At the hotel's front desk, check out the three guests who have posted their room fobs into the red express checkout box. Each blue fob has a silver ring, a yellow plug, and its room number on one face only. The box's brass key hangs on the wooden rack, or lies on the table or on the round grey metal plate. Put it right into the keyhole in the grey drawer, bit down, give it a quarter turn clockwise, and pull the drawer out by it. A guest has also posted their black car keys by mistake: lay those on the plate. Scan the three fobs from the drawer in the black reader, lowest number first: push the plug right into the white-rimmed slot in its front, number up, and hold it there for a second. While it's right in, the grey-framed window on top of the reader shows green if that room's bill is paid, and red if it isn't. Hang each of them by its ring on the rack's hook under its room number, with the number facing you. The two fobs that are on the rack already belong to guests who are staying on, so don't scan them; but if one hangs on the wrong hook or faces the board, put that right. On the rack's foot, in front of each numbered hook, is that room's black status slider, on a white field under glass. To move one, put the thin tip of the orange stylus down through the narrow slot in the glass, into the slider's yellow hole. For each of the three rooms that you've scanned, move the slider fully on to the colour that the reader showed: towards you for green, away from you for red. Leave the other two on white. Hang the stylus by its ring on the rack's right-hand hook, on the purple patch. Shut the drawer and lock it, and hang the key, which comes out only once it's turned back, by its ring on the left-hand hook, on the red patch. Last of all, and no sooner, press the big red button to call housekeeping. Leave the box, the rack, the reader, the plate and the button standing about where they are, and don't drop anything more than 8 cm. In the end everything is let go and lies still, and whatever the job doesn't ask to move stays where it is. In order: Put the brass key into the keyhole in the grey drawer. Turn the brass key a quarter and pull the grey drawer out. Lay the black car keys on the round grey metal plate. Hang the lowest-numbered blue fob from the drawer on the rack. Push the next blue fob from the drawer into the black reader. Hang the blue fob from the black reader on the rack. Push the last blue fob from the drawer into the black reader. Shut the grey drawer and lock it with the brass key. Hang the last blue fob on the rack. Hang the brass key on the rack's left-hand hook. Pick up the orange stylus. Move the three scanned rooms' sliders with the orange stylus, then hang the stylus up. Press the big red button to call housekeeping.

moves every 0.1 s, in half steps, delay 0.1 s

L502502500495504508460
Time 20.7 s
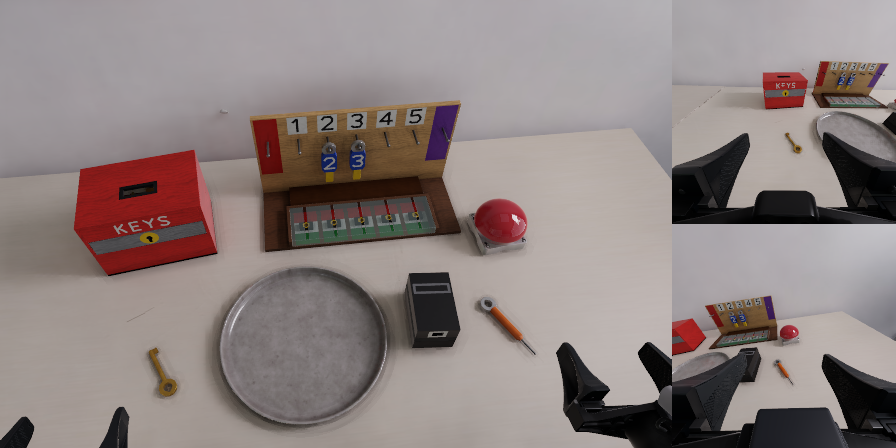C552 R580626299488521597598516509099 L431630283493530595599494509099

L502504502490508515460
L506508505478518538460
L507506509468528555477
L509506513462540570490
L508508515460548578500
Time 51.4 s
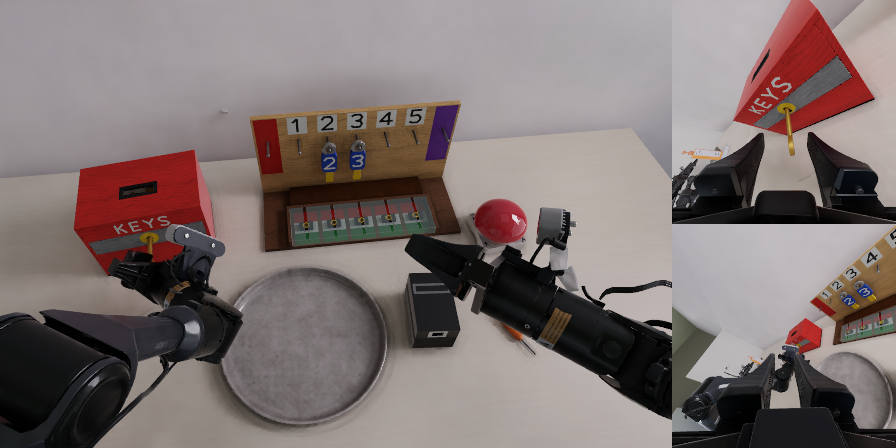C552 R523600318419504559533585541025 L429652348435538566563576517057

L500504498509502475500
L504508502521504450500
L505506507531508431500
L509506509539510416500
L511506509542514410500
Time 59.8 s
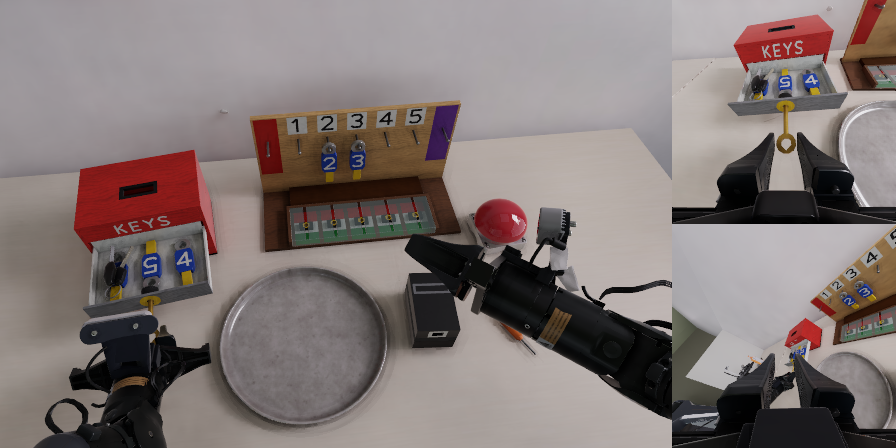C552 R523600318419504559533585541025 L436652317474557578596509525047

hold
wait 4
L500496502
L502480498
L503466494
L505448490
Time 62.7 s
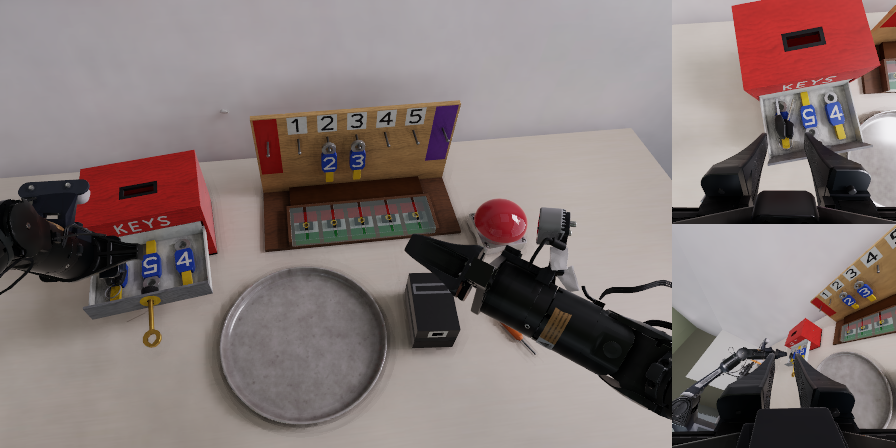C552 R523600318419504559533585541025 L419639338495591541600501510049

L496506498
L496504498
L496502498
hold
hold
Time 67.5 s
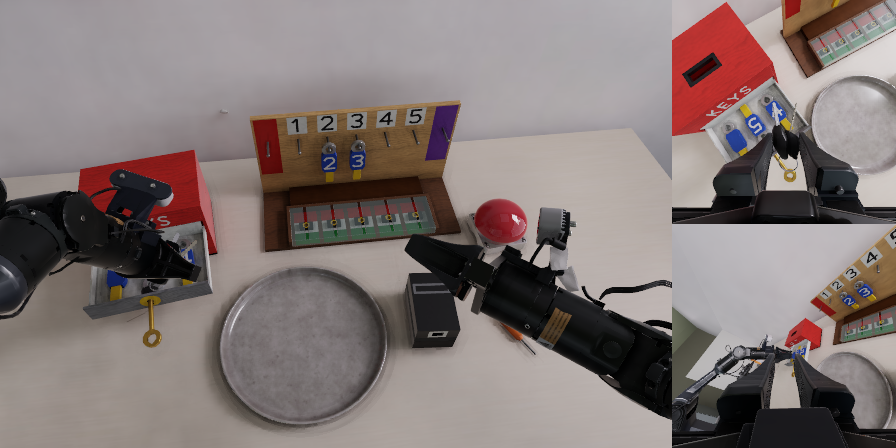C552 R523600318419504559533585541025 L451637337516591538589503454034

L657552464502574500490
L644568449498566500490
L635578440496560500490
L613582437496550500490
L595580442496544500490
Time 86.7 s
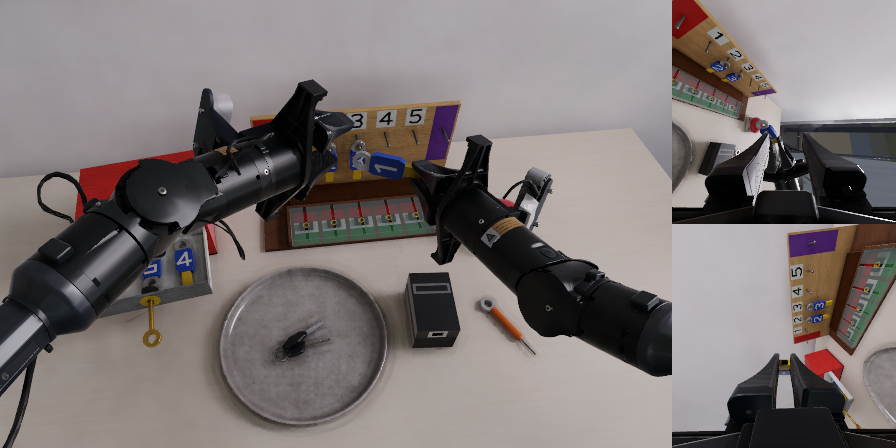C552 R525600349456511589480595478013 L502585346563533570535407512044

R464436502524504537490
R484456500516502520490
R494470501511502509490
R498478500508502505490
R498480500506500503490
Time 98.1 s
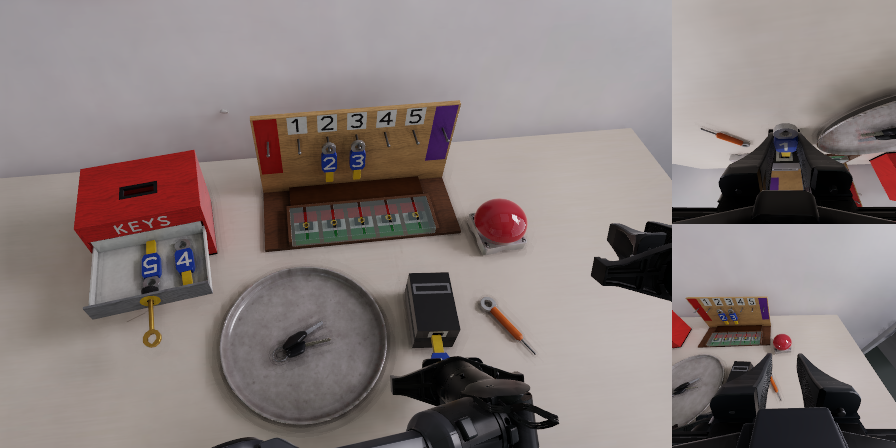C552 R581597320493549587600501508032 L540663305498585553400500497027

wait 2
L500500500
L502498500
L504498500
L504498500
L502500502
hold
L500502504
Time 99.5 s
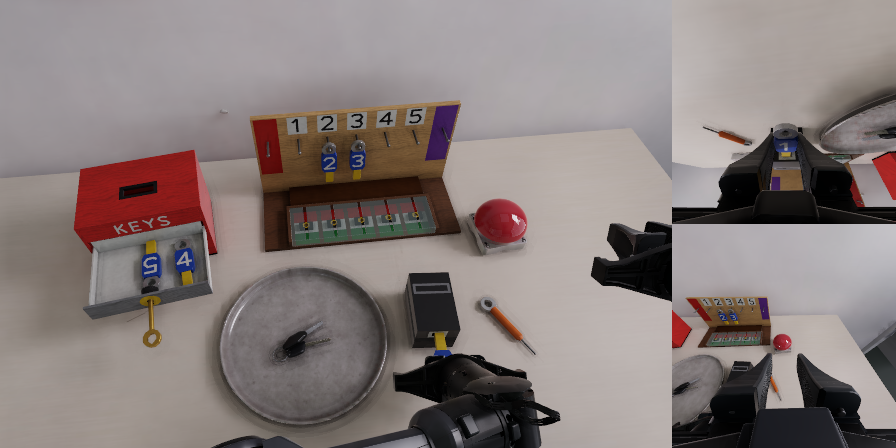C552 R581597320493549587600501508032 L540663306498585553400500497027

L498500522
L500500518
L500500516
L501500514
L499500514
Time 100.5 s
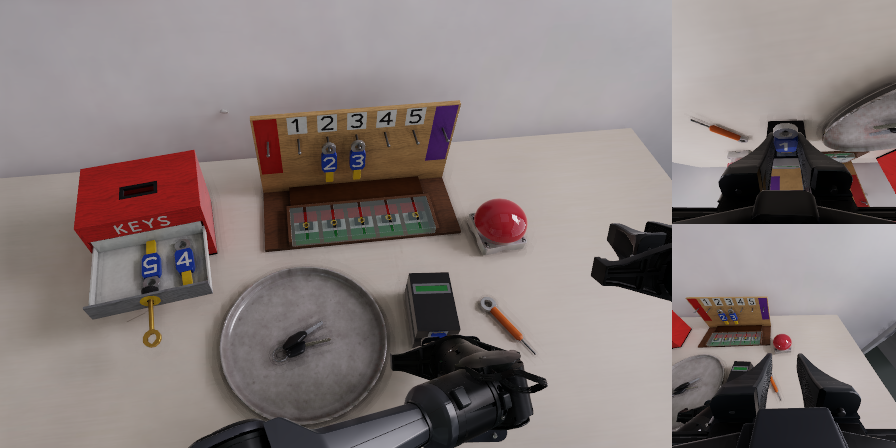C552 R581597320493549587600501508032 L540663312499585553400500497027

L497500506
L497500506
L497500506
L497500506
L497500506
L497500506
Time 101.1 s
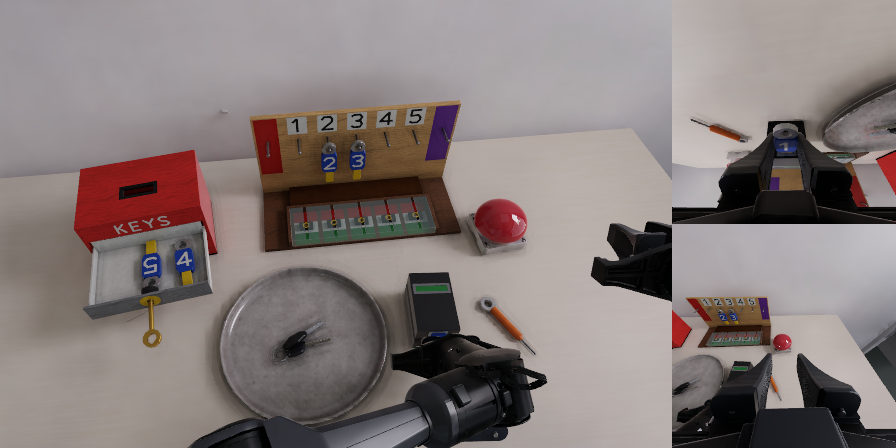C552 R581597320493549587600501508032 L540663312498585552400500497027

L498500504
L498500504
L498500504
L498500504
L498500504
L500500504
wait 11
L500500500
L500500496
L500502484
L501502472
L503502454
L504500438
L507500428
L508500424
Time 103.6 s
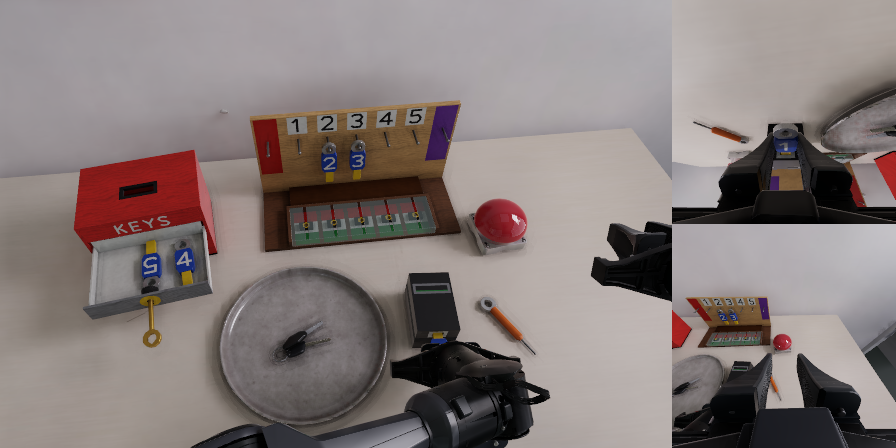C552 R581597320493549587600501508032 L540663308499585553400500497027

L505494430500498496490
L502488438501494494490
L495460467508478481490
L489434493515462471490
L478406522523442454490
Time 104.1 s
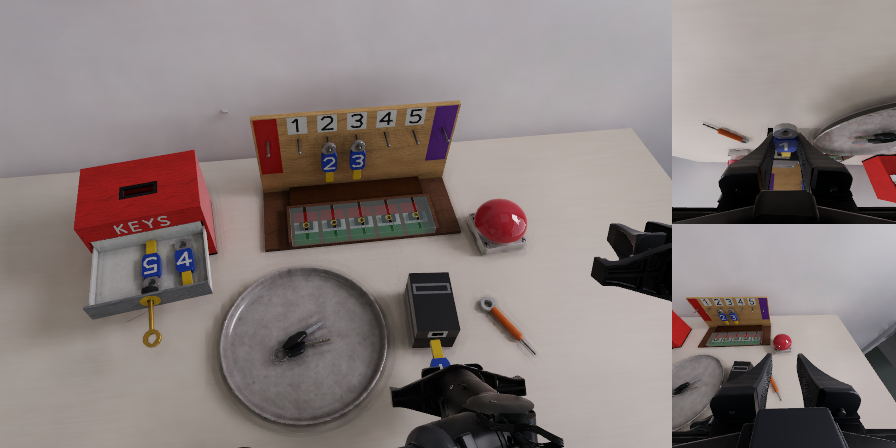C552 R581597320493549587600501508032 L539659303499582557401508486027

L468390539528430445490
L460406558527422436490
L459428568523420432490
L459462580517422429490
L465484587516424425490
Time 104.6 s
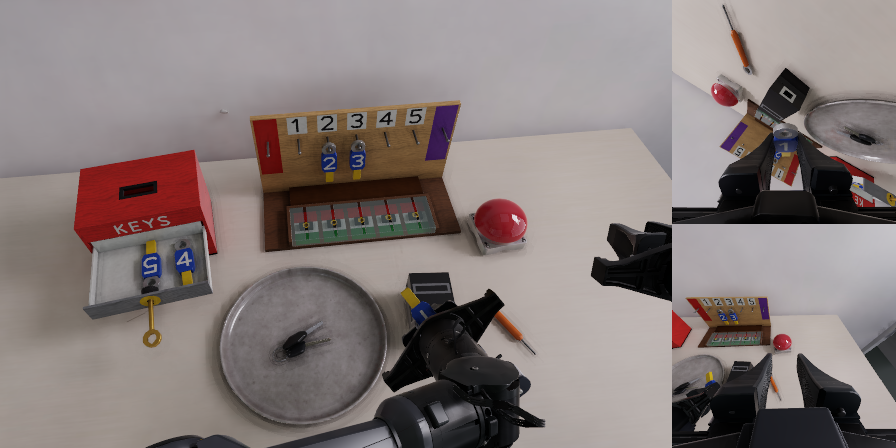C552 R581597320493549587600501508032 L532642320497570571434552446027

L469494589514426421490
L471502589514428419490
L469506589515430417490
L467502589515432415490
L463500589515434413490
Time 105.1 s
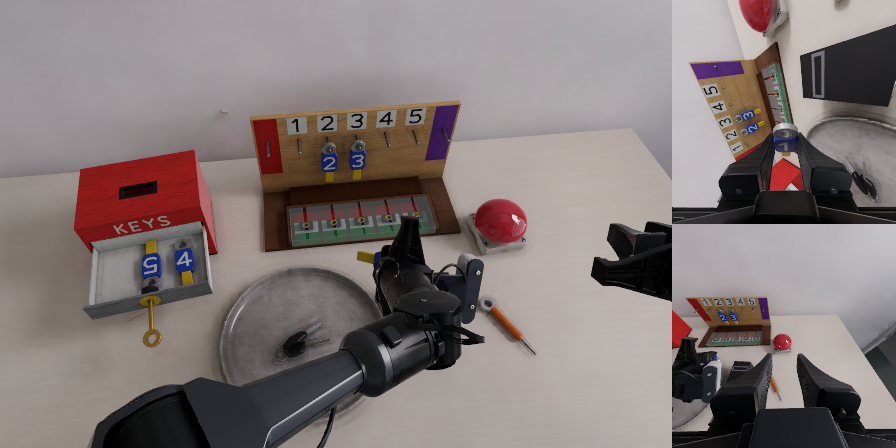C552 R581597320493549587600501508032 L522642343493564577504577437027

L461500586517434411490
L455500586517434411490
L453502584518436409490
L447502581518438409490
L444502579518440407490
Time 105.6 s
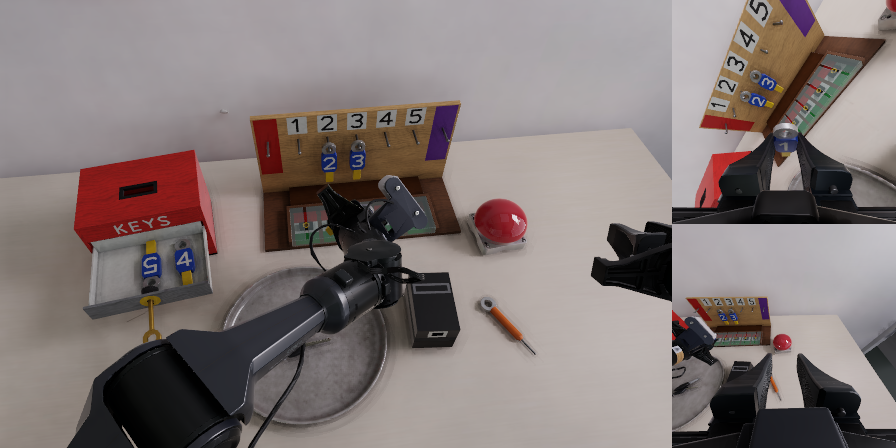C552 R581597320493549587600501508032 L507642366490558581573560467027

L442504574518442409490
L440504570520444410490
L452502559516452423490
L463502550513462435490
L484498539508478459490
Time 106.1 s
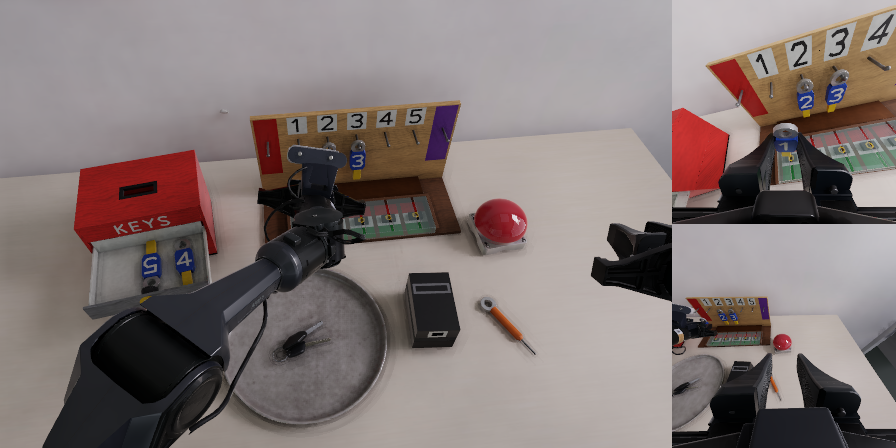C552 R581597320493549587600501508032 L489644382487554583599512508027

L499496530505490474490
L512496519503498488490
L519496508501502492490
L522498498499504494490
L527498493498504496490
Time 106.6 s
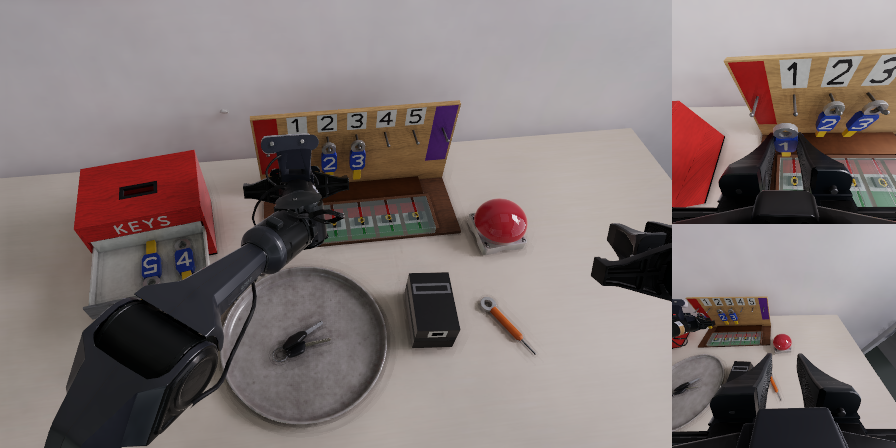C552 R581597320493549587600501508032 L484643389487553584599503514027

L527498491
L527498489
L527498489
L527498489
L523498490
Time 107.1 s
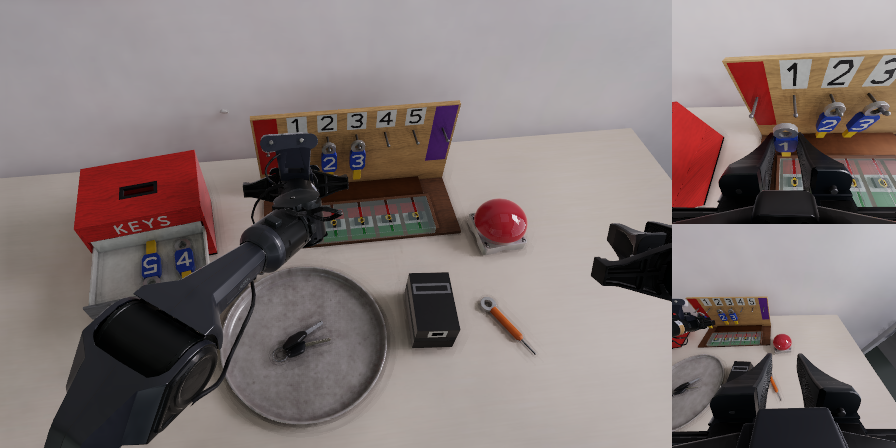C552 R581597320493549587600501508032 L485643389487553584599502514027

L519498492
L511496495
L504496498
hold
L498496500
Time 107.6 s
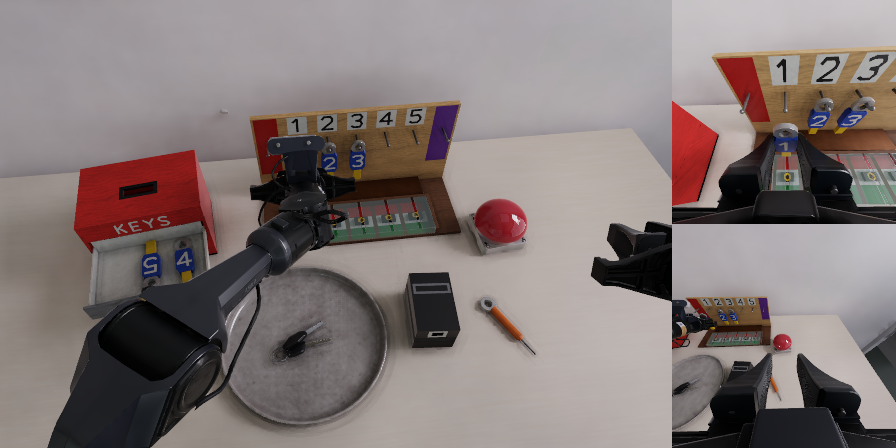C552 R581597320493549587600501508032 L488644388489554584599501512027

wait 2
L499498506
L501500512
L500500520
L496510524
L490514521
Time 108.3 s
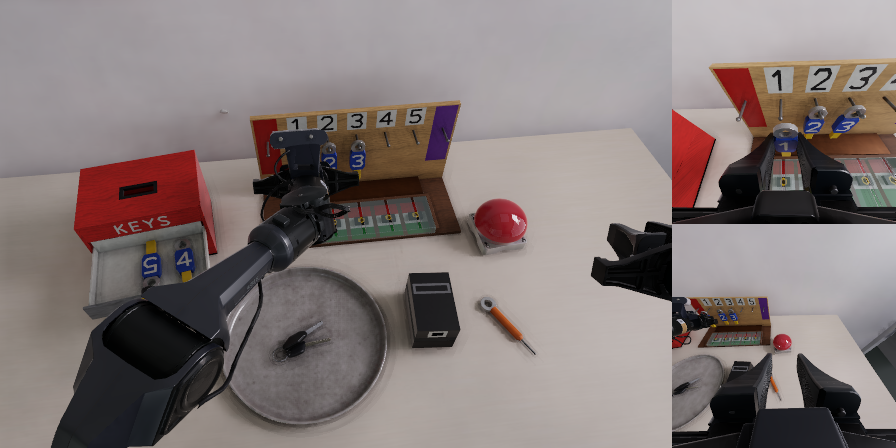C552 R581597320493549587600501508032 L490641390491552585599500511027

L486514519
L487512513
L487512507
L488512503
L486512503
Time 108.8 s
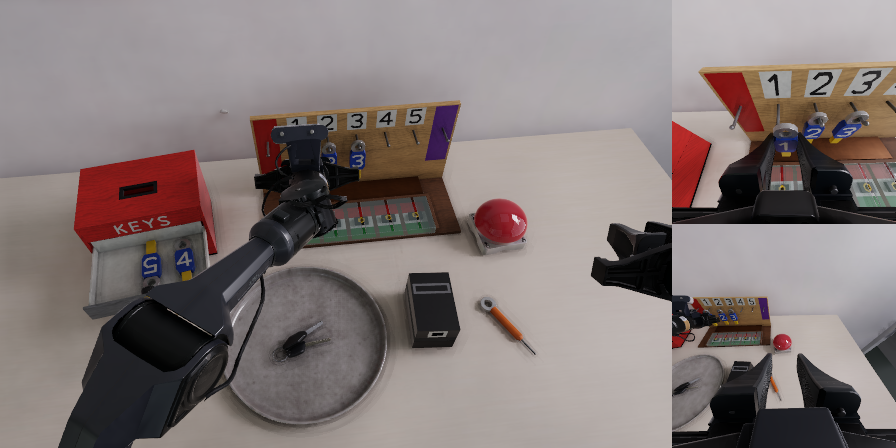C552 R581597320493549587600501508032 L490642392491553585599500511027

L486512503
L486512503
L490510503
L494506501
hold
hold
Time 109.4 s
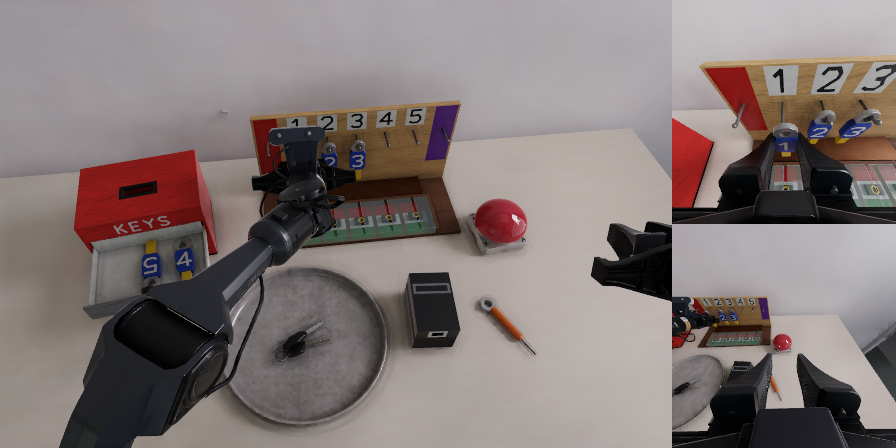C552 R581597320493549587600501508032 L488644392489553584599501512027

hold
L498500500
hold
L496502500
L496502500
L496502502
L496502504
L497500508
L499500510
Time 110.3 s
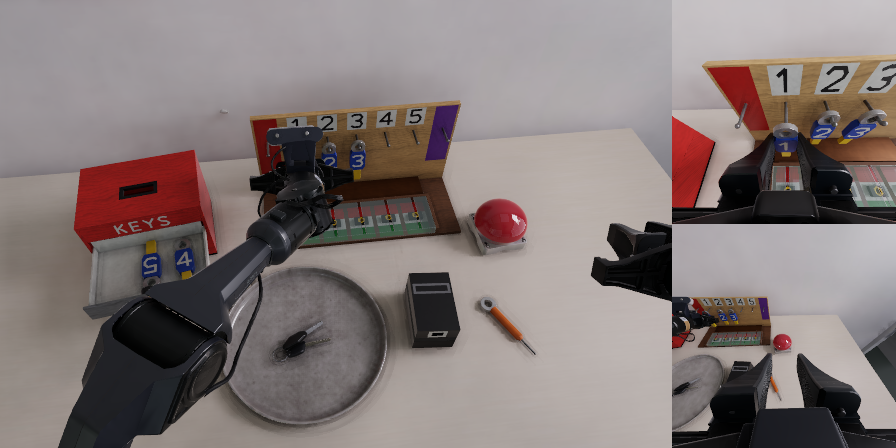C552 R581597320493549587600501508032 L487644393489553584599501513027

L499500510
L499500510
L499500514
L498500516
L497502514
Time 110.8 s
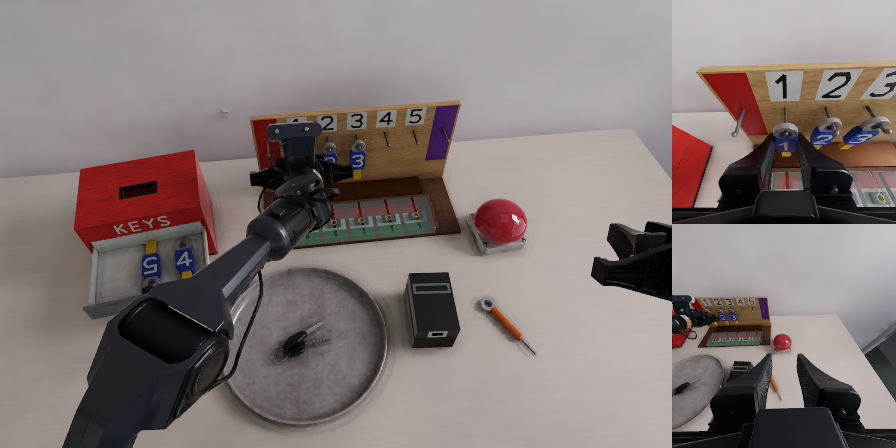C552 R581597320493549587600501508032 L487643396490553584599500512027

L497504514
L499506514
L499506510
L499508506
L500510504
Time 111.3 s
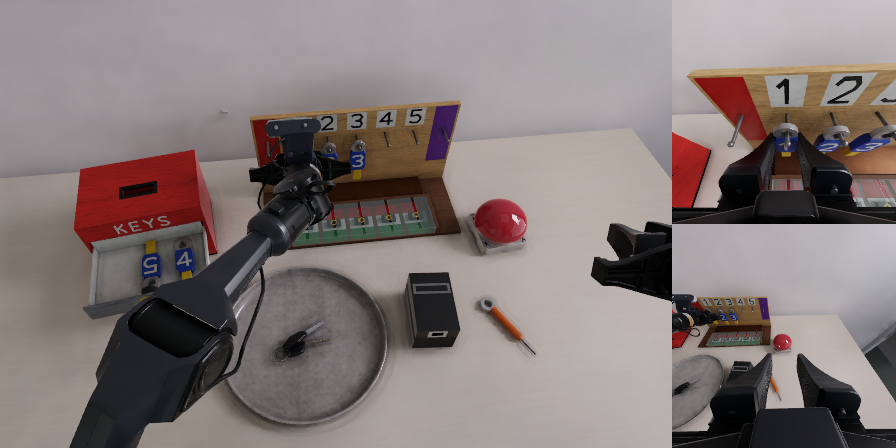C552 R581597320493549587600501508032 L486645398489554584599501513027

L502508502
L502504502
hold
hold
L500502502502500498518
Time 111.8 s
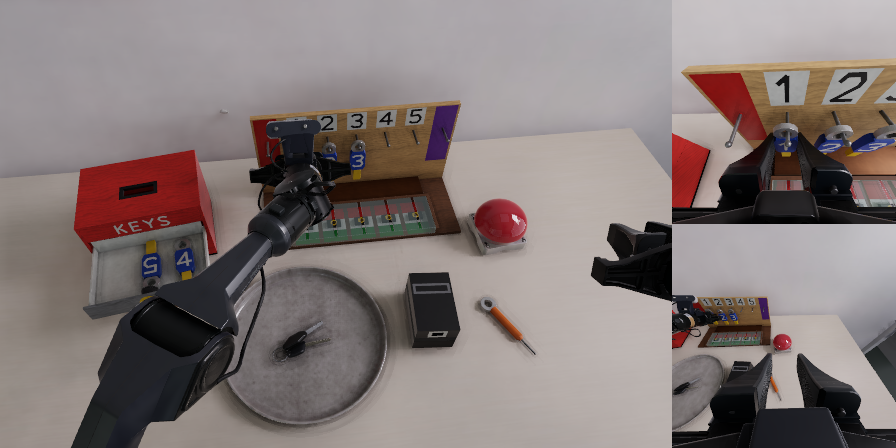C552 R581597320493549587600501508032 L486645398489554584599501513027

L500502500502500498518
L500502500500500498514
hold
L504498500
L504500500
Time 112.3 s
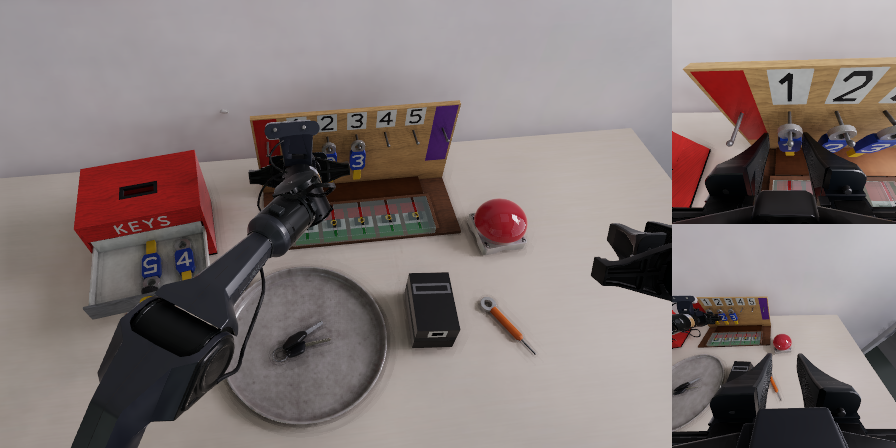C552 R581597320493549587600501508032 L485646398488553584599501514044

L504500498
L502498498
L504490484
L505482470
L506468444497498494500
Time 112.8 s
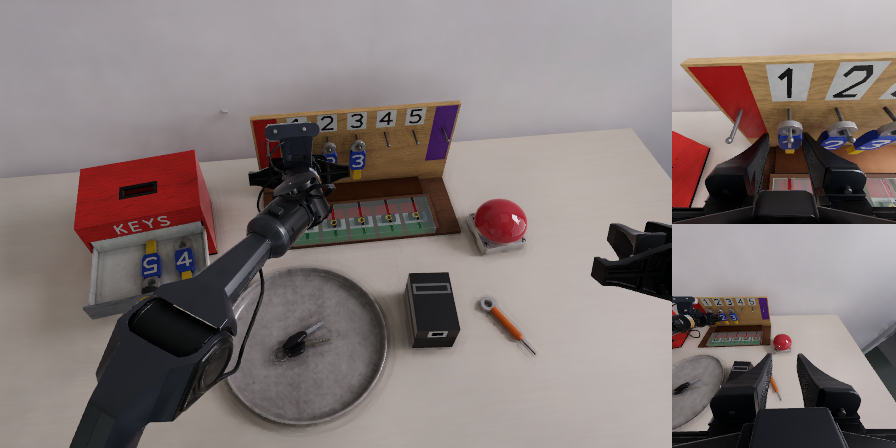C552 R581597320493549587600501508032 L485646396488555583599501514044

L508458424495498487500
L509464394483492470500
L503474374471484453500
L479486371463480450500
L459496377460478456500
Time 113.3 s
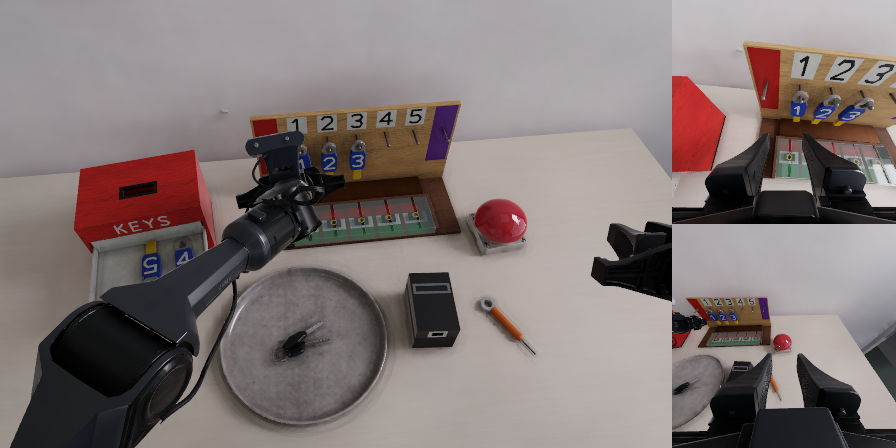C552 R581597320493549587600501508032 L483641375495568573596483523044

L411504412466486482500
L372508440472492503500
L346512450474498519500
L338512449473500525500
L359512445473502523500
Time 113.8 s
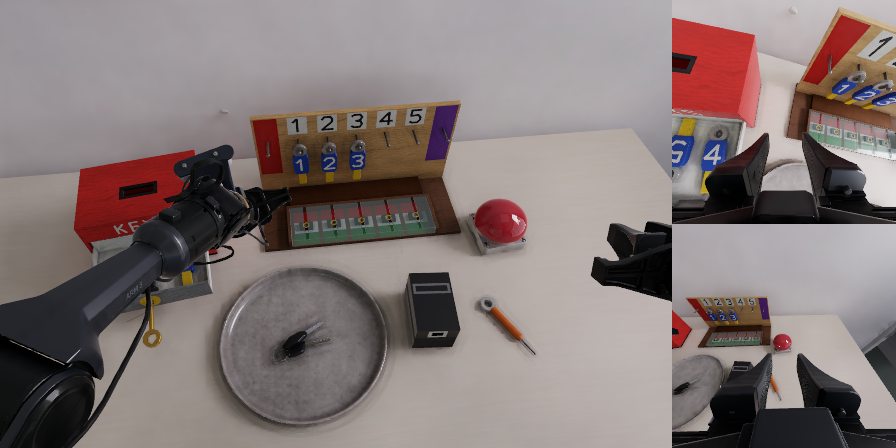C552 R581597320493549587600501508032 L458642361491581557594487533044

L377510445476504520500
L416508455480504514500
L445506466485504508500
L474504479491502505500
L492502485
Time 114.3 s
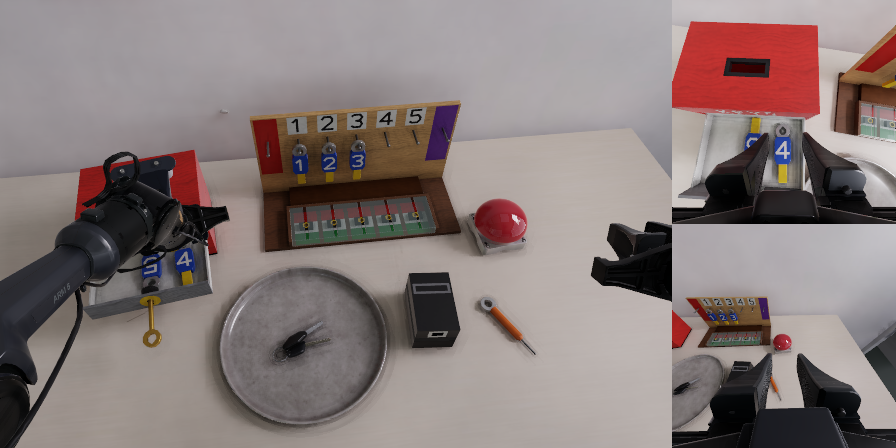C552 R581597320493549587600501508032 L441643355485586549595499531044

L497502490
L499500492
L499500492
L499500492
L499500494
hold
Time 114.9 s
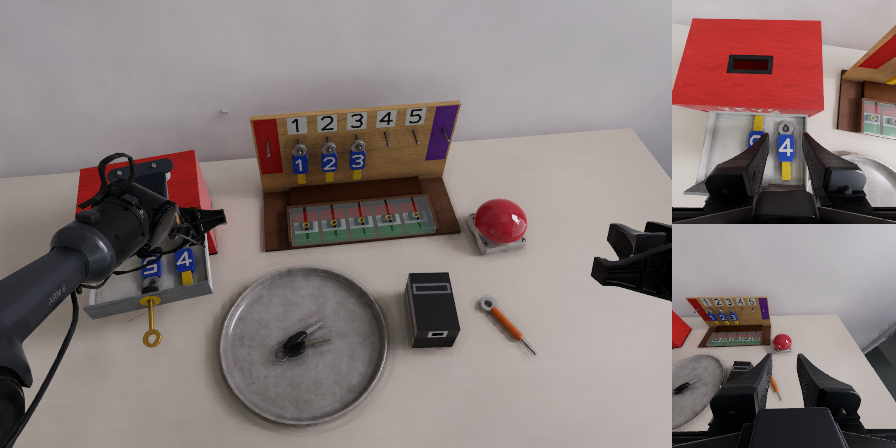C552 R581597320493549587600501508032 L440643354484586548595500531044

hold
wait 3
L501512506
L501524512
L498544522
L494560534502502500500
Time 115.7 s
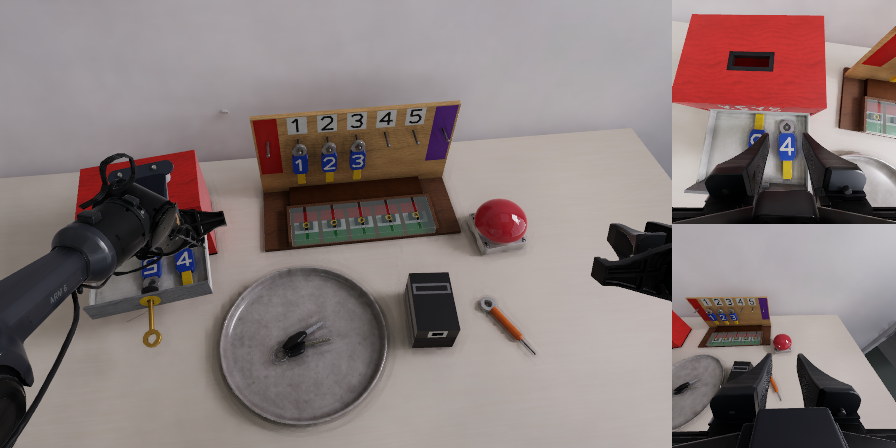C552 R581597320493549587600501508032 L440645354484587546595501531044

L494550534
L493534529
L496516522
L496504520
L498500518
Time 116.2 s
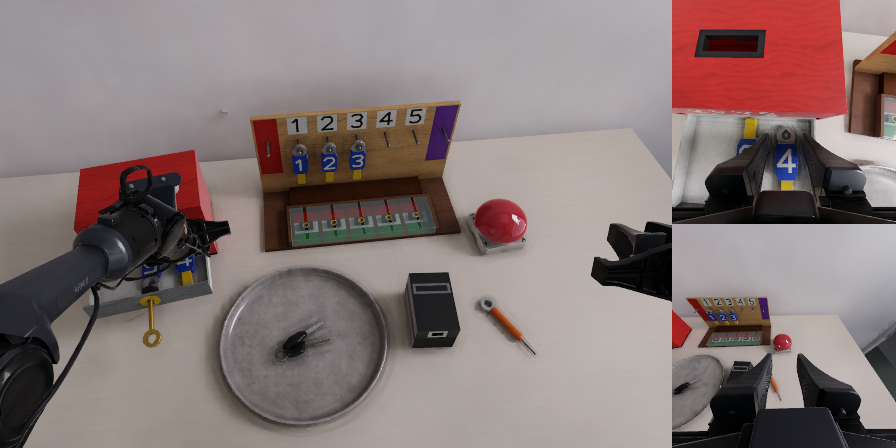C552 R581597320493549587600501508032 L440653356484588545595501531044

L498500516
L499500514
L499500514
L497500512
L497500508
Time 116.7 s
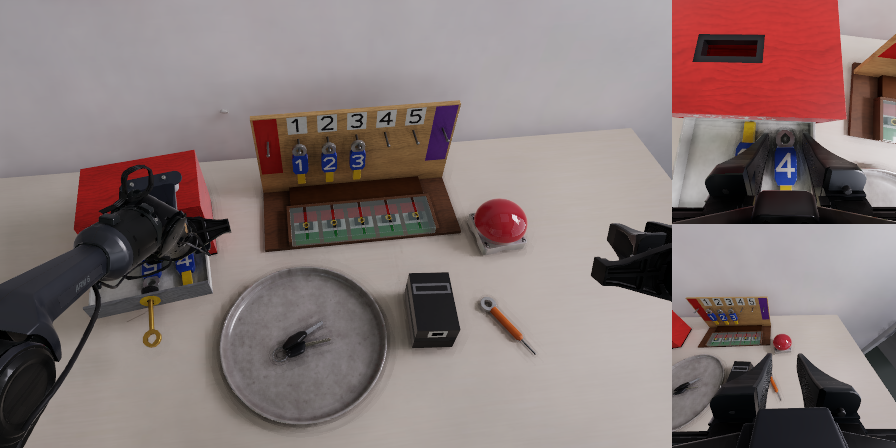C552 R581597320493549587600501508032 L439653358484587547595501531044

hold
hold
hold
hold
L500500500500500500460
L500500498500500500460
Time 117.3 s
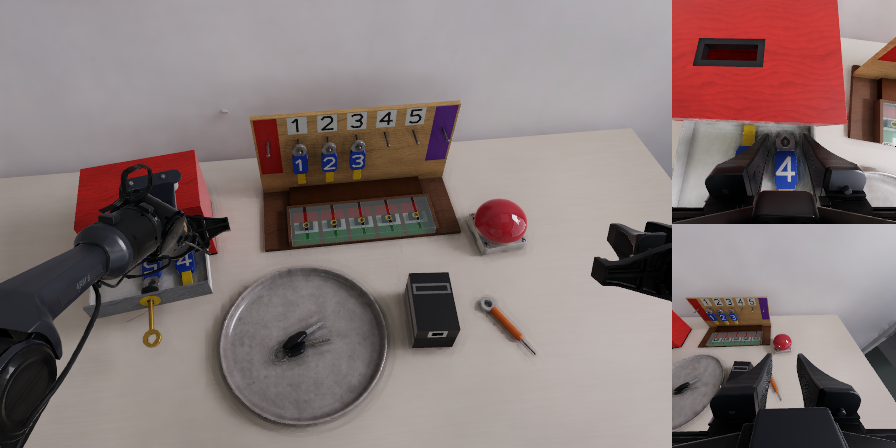C552 R581597320493549587600501508032 L439653358484587547595501531029

L500500498500500500472
L500500500500500500477
L500500498500500500477
L500500498500500500477
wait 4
L502492496
L503482494
L503464488
L504446482
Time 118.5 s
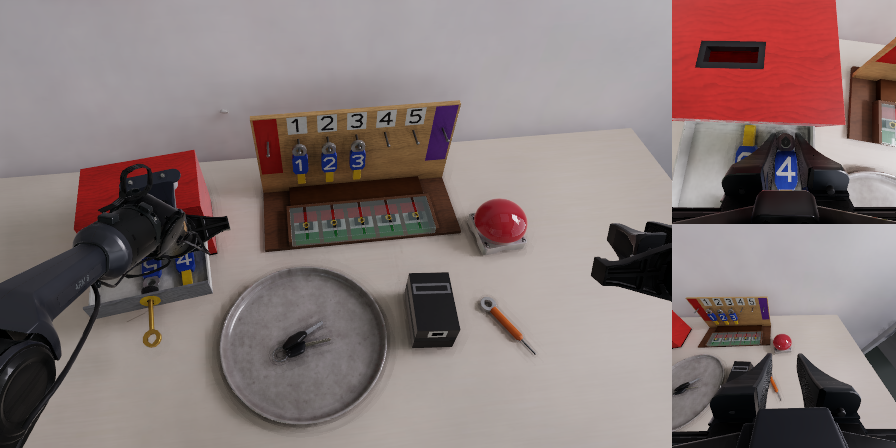C552 R581597320493549587600501508032 L439651358484586548595500531024

L507434475
L509428471
L525432472498506500490
L541440476498510500490
L584462487496522500490
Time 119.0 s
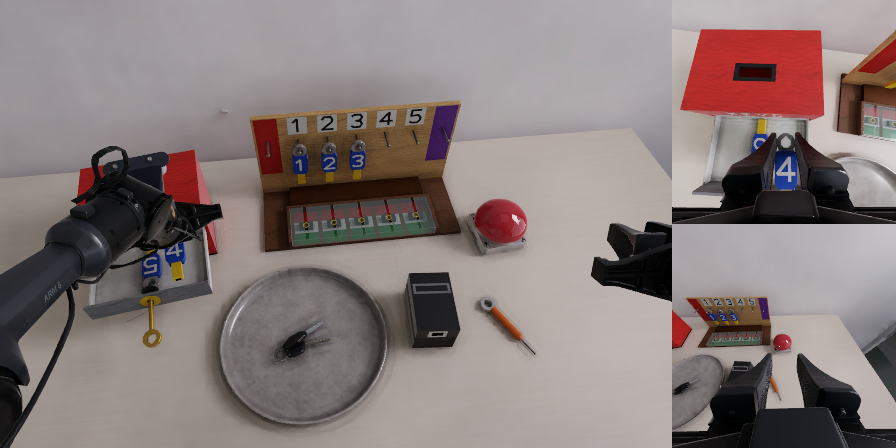C552 R581597320493549587600501508032 L441638354484586549596501530024

L619480494496532500490
L653496496496544500490
L672510494494548501490
L679518484494550501490
L680518475494550501490
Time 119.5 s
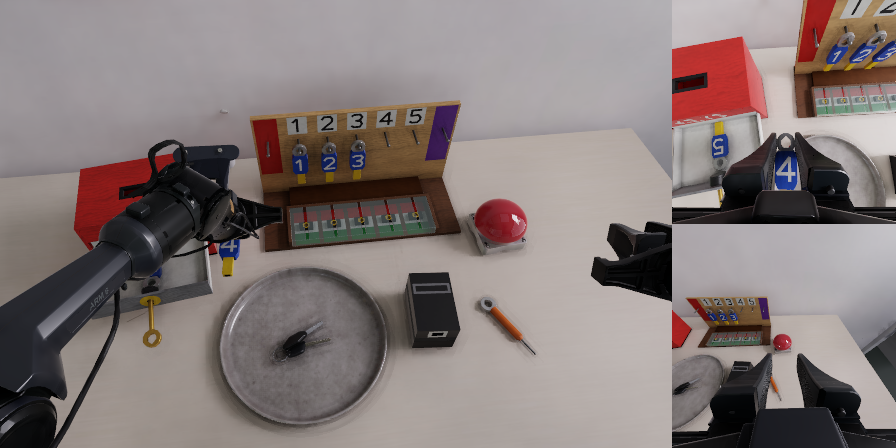C552 R581597320493549587600501508032 L471637354498586551600501501024

L677518462494550501490
L674518454494550503490
L671520441496550504490
L668520431496550504490
L663520421496550502490
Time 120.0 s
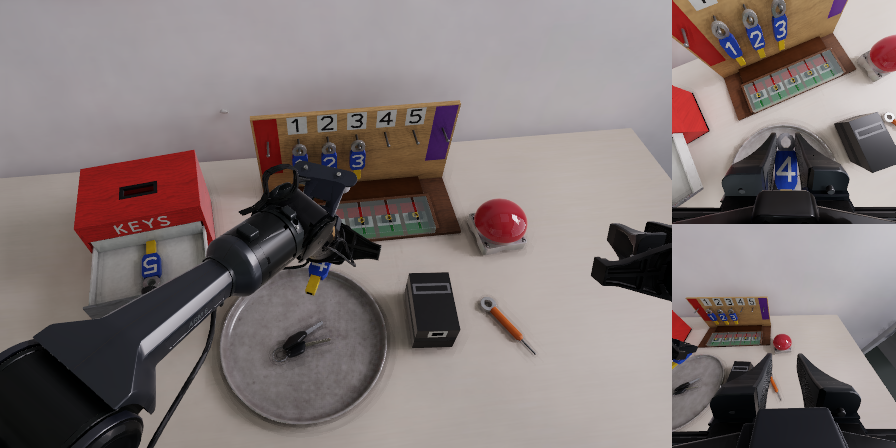C552 R581597320493549587600501508032 L507641345515587547594503466024

L658520412496550502490
L653522401496550502490
L648522395496548502490
L643524386496548502490
L637526382496546502490
